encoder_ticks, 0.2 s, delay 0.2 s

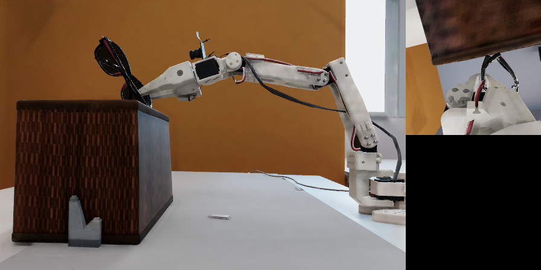R joints 1 22 -31 26 -100, 378 -15 184, 95 -3 -31, 9 97 21, 3. Camera 233 565 112, 9 -100 1, -100 -8 2
2063,2295,1700,2344,905,3

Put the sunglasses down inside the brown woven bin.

2063,2295,1696,2344,905,44
